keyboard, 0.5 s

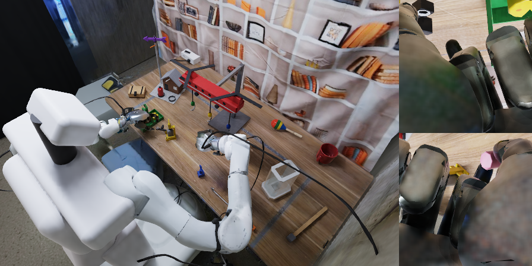R 40 995 690, 24 68 69, 95 -1 -32, 10, tips -38 -151 238, -39 -171 239, -18 -139 143, 9 -133 147, 29 -139 138. L -258 1126 906, 57 82 2, 38 -27 89, 41, tips -15 149 233, -16 199 233, 1 151 133, 23 148 131, 42 154 122. Camera 1185, 0 80 60, 100 0 0

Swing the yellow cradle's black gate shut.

R> x10 L> f7 w3 e1 x2
